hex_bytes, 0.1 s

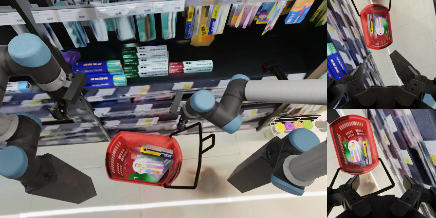R 74 961 431, -18 96 23, 36 -15 92, 85. L -313 700 356, 1 100 0, -27 0 -96, 85. Camera 1024, -1 90 44, 100 1 0

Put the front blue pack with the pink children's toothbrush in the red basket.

78A9237577C08A9860000800800800800800800003
